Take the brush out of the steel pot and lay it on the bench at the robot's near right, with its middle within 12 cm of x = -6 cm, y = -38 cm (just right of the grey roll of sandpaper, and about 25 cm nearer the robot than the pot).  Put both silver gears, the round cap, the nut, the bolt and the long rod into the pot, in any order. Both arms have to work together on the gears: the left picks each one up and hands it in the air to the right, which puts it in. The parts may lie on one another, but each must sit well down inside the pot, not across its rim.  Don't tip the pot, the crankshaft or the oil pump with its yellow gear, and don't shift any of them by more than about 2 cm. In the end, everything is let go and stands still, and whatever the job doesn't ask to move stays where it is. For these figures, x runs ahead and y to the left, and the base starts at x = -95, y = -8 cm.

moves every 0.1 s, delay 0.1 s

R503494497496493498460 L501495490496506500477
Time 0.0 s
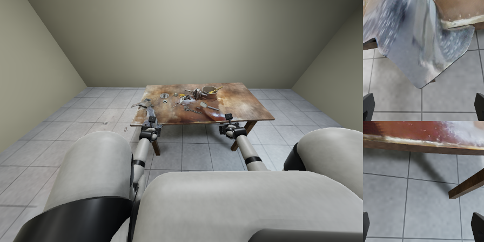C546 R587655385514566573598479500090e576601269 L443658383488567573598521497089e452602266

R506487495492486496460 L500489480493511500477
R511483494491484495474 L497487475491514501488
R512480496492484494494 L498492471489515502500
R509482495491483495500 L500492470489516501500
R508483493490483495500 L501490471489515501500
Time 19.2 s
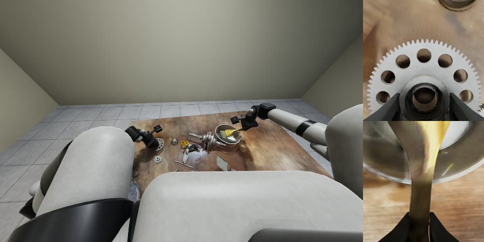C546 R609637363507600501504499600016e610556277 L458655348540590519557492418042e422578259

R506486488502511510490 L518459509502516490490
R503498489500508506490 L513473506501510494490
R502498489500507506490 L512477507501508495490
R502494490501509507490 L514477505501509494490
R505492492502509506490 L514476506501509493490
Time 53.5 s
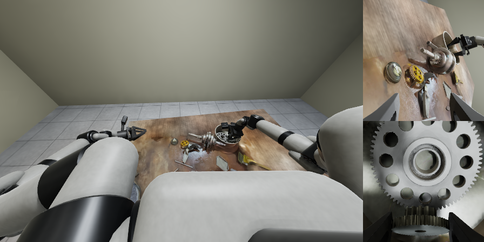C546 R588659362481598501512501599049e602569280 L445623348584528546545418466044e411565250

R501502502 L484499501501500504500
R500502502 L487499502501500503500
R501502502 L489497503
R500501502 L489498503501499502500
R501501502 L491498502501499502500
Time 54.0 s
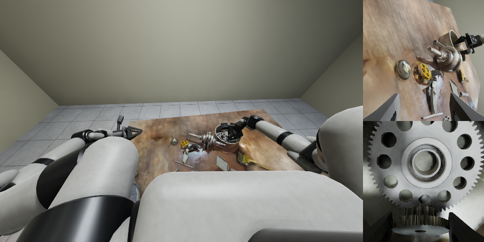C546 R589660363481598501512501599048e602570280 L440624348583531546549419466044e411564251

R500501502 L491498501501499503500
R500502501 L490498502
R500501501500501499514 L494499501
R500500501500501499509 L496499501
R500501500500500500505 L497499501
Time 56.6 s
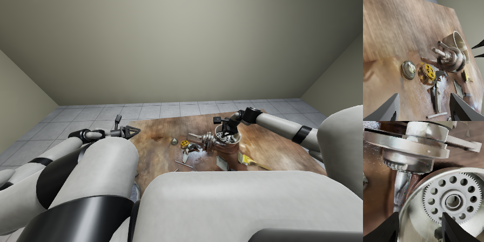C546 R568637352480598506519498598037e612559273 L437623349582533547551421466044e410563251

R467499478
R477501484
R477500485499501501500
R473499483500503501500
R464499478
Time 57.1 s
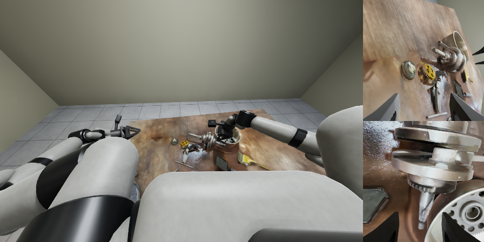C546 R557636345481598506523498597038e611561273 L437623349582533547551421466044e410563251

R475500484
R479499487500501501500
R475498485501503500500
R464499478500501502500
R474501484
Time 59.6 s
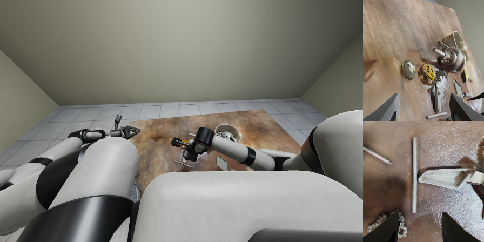C546 R508642316476597510534499594038e586586277 L437623349582533547551421466044e410563251

R496507497
R497504497
R498501498e501497503
R498500498e502496503
R500500498
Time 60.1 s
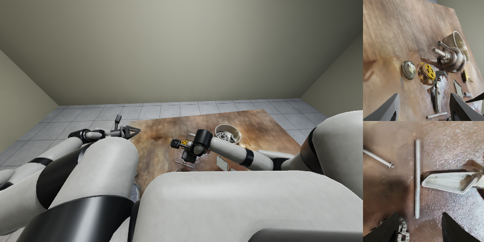C546 R507644315476597509534499594038e585586276 L437623349582533547551421466044e410563251

hold
hold
R499500498
R499500498
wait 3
R501512498500501500482
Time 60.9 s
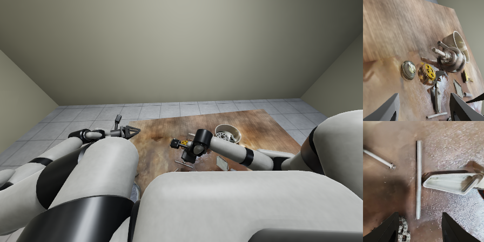C546 R506644315476597509534499594038e586586277 L437623349582533547551421466044e410563251

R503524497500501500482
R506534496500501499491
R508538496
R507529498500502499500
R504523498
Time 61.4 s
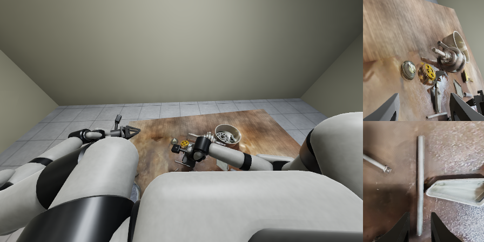C546 R507656314475596509534500594019e586588274 L437623349582533547551421466044e410563251

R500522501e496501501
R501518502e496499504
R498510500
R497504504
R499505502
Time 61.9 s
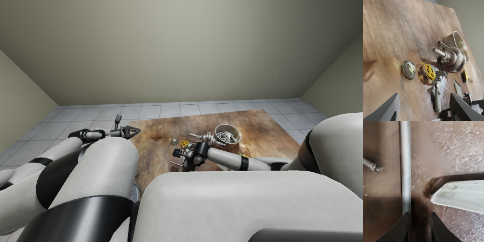C546 R507665313476597509535500594019e585589274 L437623349582533547551421466044e410563251

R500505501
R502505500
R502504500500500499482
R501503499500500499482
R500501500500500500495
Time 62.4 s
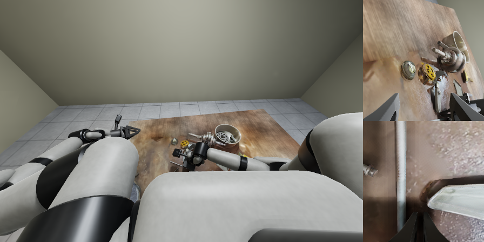C546 R508666314476597509535500594003e584589274 L437623349582533547551421466044e410563251

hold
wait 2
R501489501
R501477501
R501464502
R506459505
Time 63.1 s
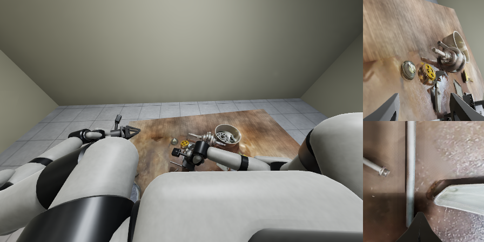C546 R506661313475596508535501594000e585588274 L437623349582533547551421466044e410563251

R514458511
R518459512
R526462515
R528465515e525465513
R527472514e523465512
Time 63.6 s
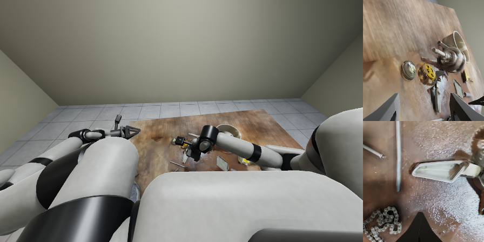C546 R513640318475596508535501594000e592580278 L437623349582533547551421466044e410563251

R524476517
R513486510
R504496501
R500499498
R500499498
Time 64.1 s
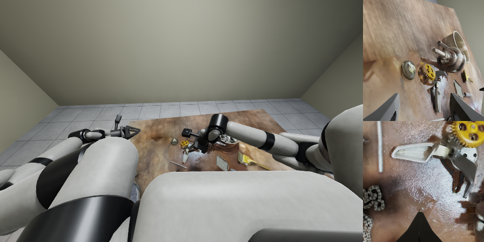C546 R520633324476597511536498593000e598570281 L437623349582533547551421466044e410563251

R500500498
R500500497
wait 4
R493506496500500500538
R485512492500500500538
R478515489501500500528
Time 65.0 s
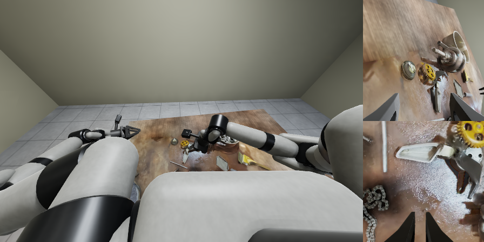C546 R519634322476597509535500594020e597572281 L437623349582533547551421466044e410563251

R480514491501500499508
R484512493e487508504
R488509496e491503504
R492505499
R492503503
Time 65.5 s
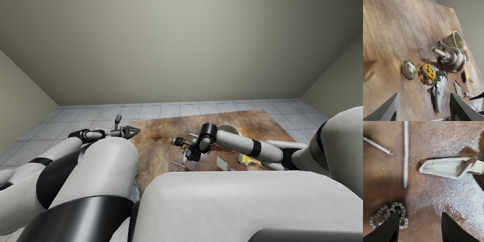C546 R511641316476597508535501594037e591578281 L437623349582533547551421466044e410563251

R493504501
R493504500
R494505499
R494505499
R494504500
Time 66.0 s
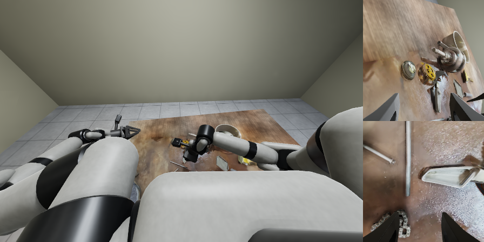C546 R508642315476597508535501594037e588580281 L437623349582533547551421466044e410563251

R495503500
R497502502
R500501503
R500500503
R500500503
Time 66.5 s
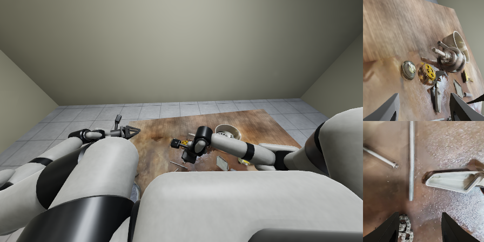C546 R506643315475597508535501594037e587582281 L437623349582533547551421466044e410563251

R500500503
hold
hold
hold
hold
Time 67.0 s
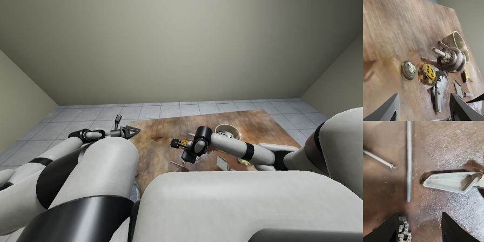C546 R506643315476597510535499594037e586582281 L437623349582533547551421466044e410563251

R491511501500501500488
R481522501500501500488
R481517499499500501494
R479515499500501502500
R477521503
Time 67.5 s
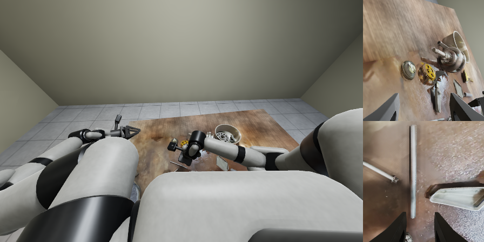C546 R501651315477597509536499593025e581585281 L437623349582533547551421466044e410563251

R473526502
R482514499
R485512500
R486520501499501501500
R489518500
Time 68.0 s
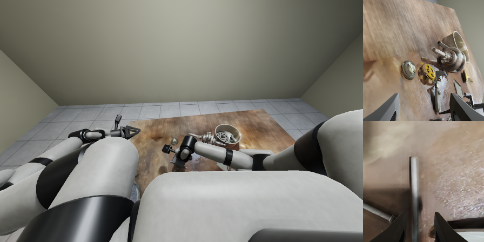C546 R493661317477597512538498593025e572589281 L437623349582533547551421466044e410563251

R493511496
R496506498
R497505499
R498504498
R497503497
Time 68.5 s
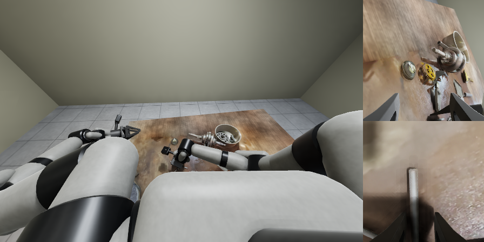C546 R492666318478597512538498592025e569590281 L437623349582533547551421466044e410563251

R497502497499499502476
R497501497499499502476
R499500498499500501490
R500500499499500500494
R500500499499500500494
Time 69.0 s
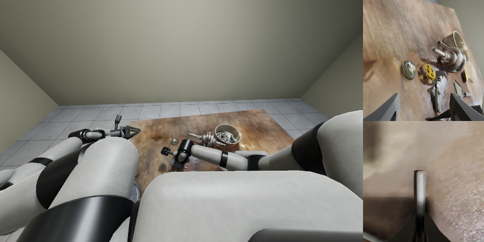C546 R491666317476597511538498593007e569590281 L437623349582533547551421466044e410563251

R500500499499500500494
R500489499
R501477500
R501464503
R505458507
R512457511
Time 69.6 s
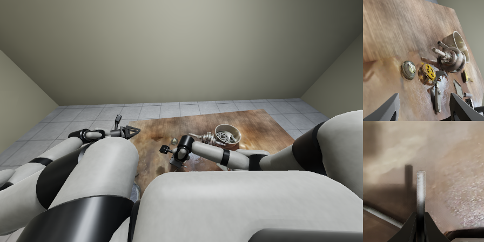C546 R490657316476597508537501593007e571589282 L437623349582533547551421466044e410563251

R516458511
R525461515
R530464516
R528471515
R523478511
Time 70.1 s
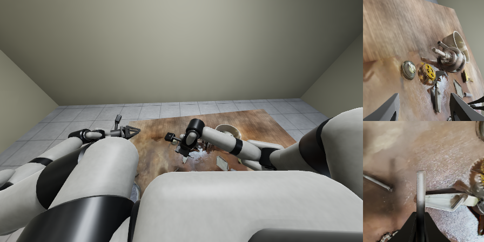C546 R500637322476597510538500593007e578584284 L437623349582533547551421466044e410563251

R512488505
R505495502
hold
hold
hold
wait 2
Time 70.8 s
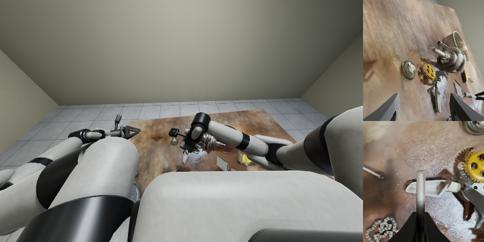C546 R504633324477597511538499593007e583579286 L437623349582533547551421466044e410563251

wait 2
R514500506500499500494
R528500512500498500494
R529499515
R528498515501498499494e523461507
R528499513500496500494e523456505
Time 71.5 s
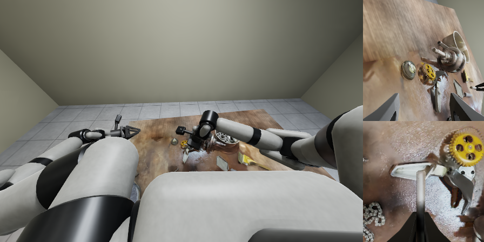C546 R513633328476597510536500593007e591570287 L437623349582533547551421466044e410563251

R539499518501497498494
R530499518502499498494
R525500512501498499494
R526501511500496500494
R538501515500497498494
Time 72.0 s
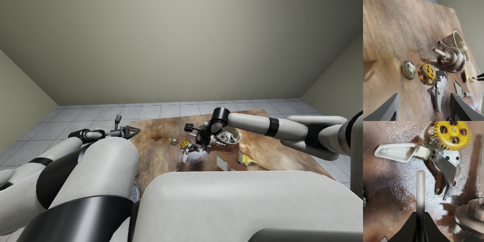C546 R525632332475596507529501596007e599555287 L437623349582533547551421466044e410563251

R529499516
R525499513501498499494
R526500512500496501494
R538501515500497499494
R529500513
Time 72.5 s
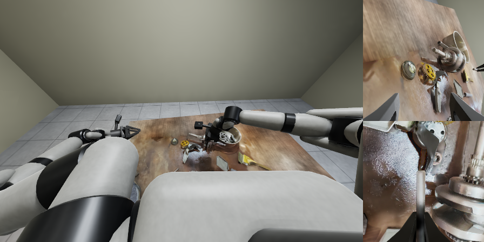C546 R539633339475597506524501597007e605546284 L437623349582533547551421466044e410563251

R525499511501499499494
R527499513500497500494
R536500516500497499494
R529500512
R524499511500498499494
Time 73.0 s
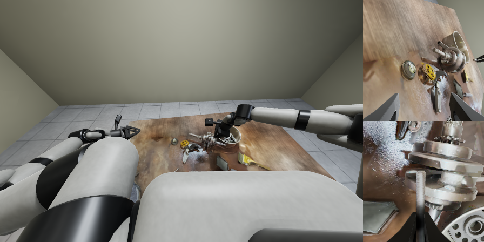C546 R554633345476597505522500598007e608541281 L437623349582533547551421466044e410563251

R527499513500496500494
R535498518501496499494
R528498512
R525502510500498499494
R527505512500496500494
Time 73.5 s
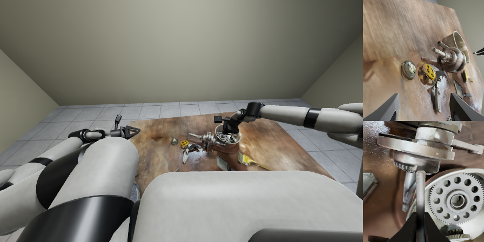C546 R567633350477597504517500599007e609539279 L437623349582533547551421466044e410563251

R535506516501496499494
R521505508500497499494
R510518502499498500494
R506530502499497500494
R506538501499497500494
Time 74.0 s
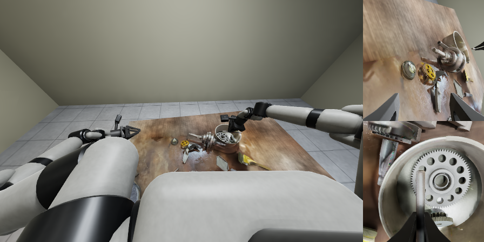C546 R579637356478597505512498599007e609541280 L437623349582533547551421466044e410563251

R500537499
R496531500
R495525501
R496514503
R497512503
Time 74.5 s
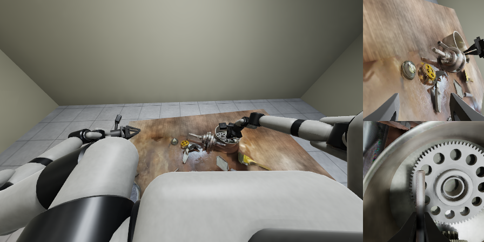C546 R580653355477597502511501599007e606551283 L437623349582533547551421466044e410563251

R498512503
R498512503
R497512501
R498510501
R498507503
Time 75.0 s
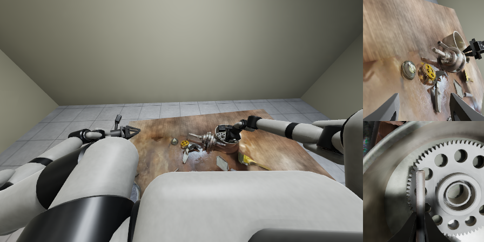C546 R580658355477597502510500599007e604555284 L437623349582533547551421466044e410563251

R498506503
R498507502
R498507502
R498505502501499500514
R498502502501499500513
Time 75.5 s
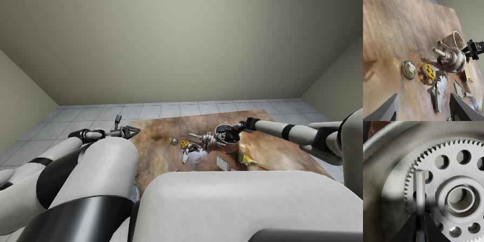C546 R580661356477597502510500599008e603557284 L437623349582533547551421466044e410563251

R499500502501499500510
R499500502
R499500502
R499500502
R499500502
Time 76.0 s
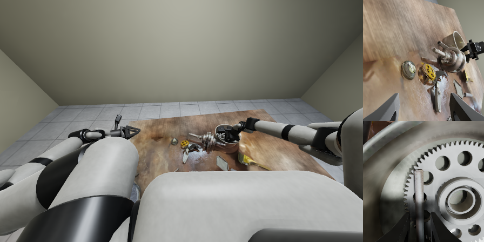C546 R580661356477597502510500600018e603557284 L437623349582533547551421466044e410563251

hold
hold
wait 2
R500486500
R500471500
R502453500500499500500
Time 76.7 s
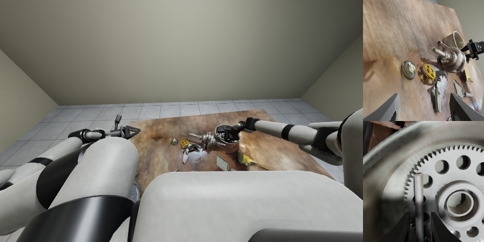C546 R578659356477597502509500600018e603555284 L437623349582533547551421466044e410563251

R507444501499498499500
R493452492499493499509
R476466482499489499509
R467486475498490500505
R468497475497492500500
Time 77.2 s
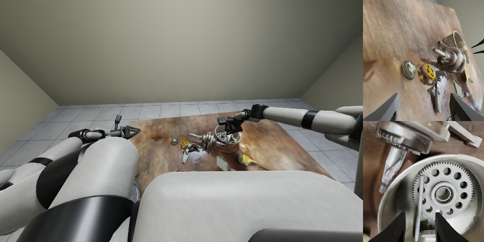C546 R572637354477597502497497600026e609541281 L437623349582533547551421466044e410563251

R472499479498494500500
R484499488499496500500
R482498490501496500500
R476499485500494499500
R467500479499492500500
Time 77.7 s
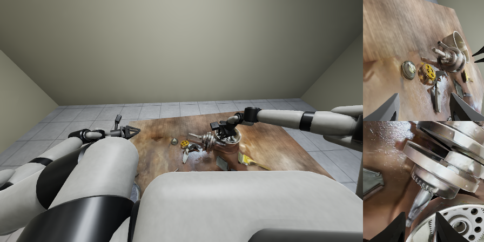C546 R559637345477597497487500599026e608540280 L437623349582533547551421466044e410563251

R478500488499495500500
R480498490500496500500
R476499485500494500500
R466500479500492501500e497507503
R477500487500495500500
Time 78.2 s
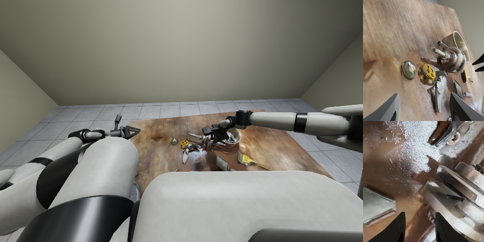C546 R547637338477597495476500597026e607541282 L437623349582533547551421466044e410563251

R479500487499496500500
R476501483499495499500
R468501477498492500500
R475499485499494501500
R480498489500495500500
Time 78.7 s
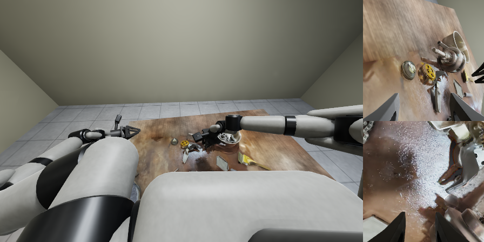C546 R533638330476597492466499594026e604544285 L437623349582533547551421466044e410563251

R477499484499494499500
R467500478498492500500
R476499484498495500500
R479499486499495500500
R476500483499494499500
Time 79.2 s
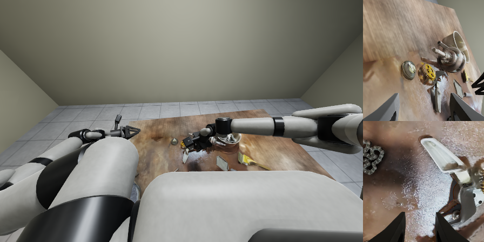C546 R521637324477597491458499591026e599547288 L437623349582533547551421466044e410563251

R468500477498492500500
R476498483499494501500
R480499486499495500500
R477501483499494499500
R468500477498492499500
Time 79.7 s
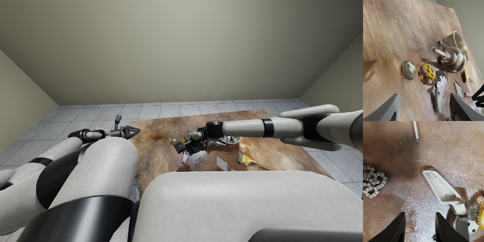C546 R509637318477597489449498586026e594550292 L437623349582533547551421466044e410563251

R479499484498495499500
R482505486499495499500
R483510486499495499500
R480510483498494499500
R482507484498495499500
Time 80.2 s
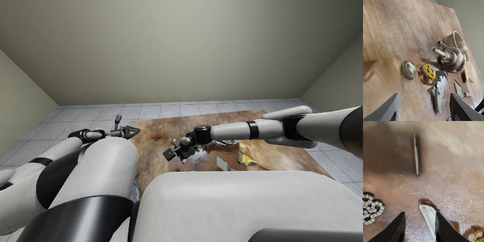C546 R497639311478597487441498580026e586554296 L437623349582533547551421466044e410563251

R491505490499497499500
R497508493
R500512495
R500512494499499499500
R499510494
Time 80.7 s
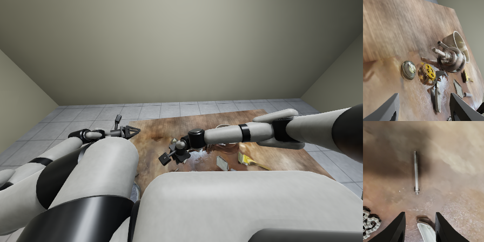C546 R493642308479597485438499578026e581558297 L437623349582533547551421466044e410563251

R498508496
R499508496
R499508495499498500500
R499507496
R499505497
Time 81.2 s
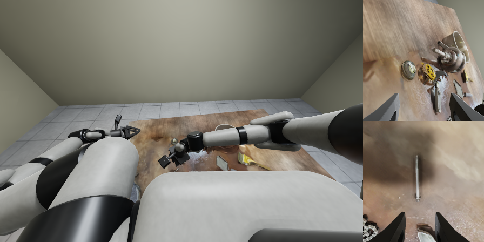C546 R492646307479597485437499577026e580560297 L437623349582533547551421466044e410563251

R500502496
R500501496
R501501497
R501501497
R501501497
R500500498
hold
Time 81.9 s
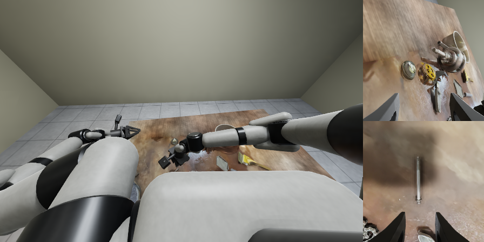C546 R492647307480597484436499577026e579561297 L437623349582533547551421466044e410563251

hold
R499510498
R497520496
R495530493
R493533492
R493527493
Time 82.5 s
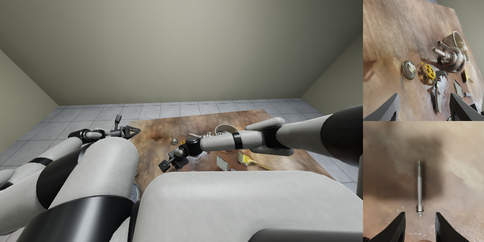C546 R491656305480597484436499577026e577565296 L437623349582533547551421466044e410563251

R494521495
R495514498
R497510499
R498506500
R498505501
